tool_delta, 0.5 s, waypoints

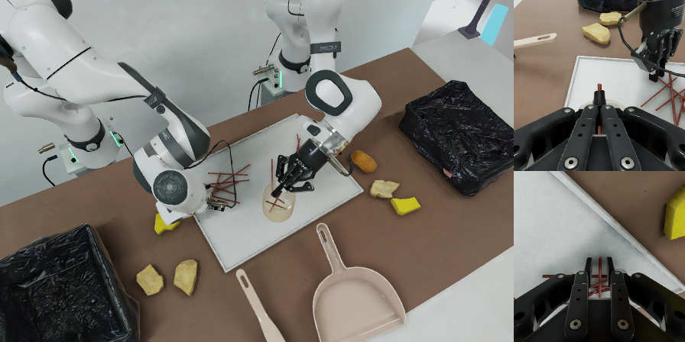R -139 942 460, 9 94 34, -96 0 27, 22. L 55 821 434, -66 57 -49, -60 -1 80, 2. Camera 961, 0 85 52, 100 0 0

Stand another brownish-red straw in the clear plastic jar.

R500501503500500500499 L495492507500500500498
